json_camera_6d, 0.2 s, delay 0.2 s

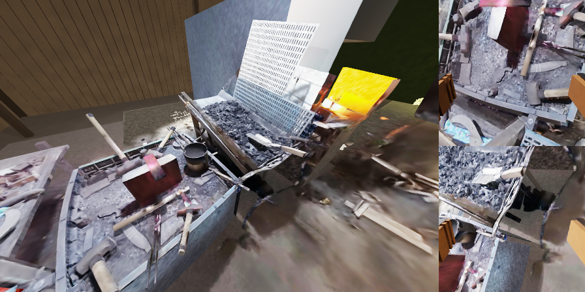R 497 21 228, -2 0 100, 74 67 1, 68. L -485 58 203, 2 30 95, 75 63 -22, 68. Base. Head 0 38. Camera 845, 0 -79 -62
{"right": {"position": [0.497, 0.021, 0.228], "rotation": [0.667, -0.745, 0.016, 0.745, 0.667, 0.011], "gripper": 0.068}, "left": {"position": [-0.485, 0.058, 0.203], "rotation": [0.666, -0.715, 0.213, 0.746, 0.629, -0.220], "gripper": 0.068}, "base": [0.000, 0.000, 0.000], "head": [0.000, 0.669]}

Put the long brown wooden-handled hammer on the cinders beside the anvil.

{"right": {"position": [0.497, 0.021, 0.228], "rotation": [0.667, -0.745, 0.017, 0.745, 0.667, 0.010], "gripper": 0.068}, "left": {"position": [-0.485, 0.058, 0.203], "rotation": [0.666, -0.715, 0.213, 0.746, 0.629, -0.220], "gripper": 0.068}, "base": [0.020, -0.003, -0.030], "head": [0.000, 0.670]}
